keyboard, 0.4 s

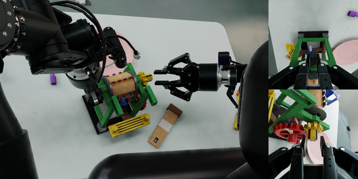R 261 682 421, -84 52 16, -31 -70 64, 30. L 78 686 352, 29 95 12, -40 0 92, 16. Camera 857, 23 85 47, 96 -27 0

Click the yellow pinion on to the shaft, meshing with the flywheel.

R> d9 r5 s2 x1 L> x16
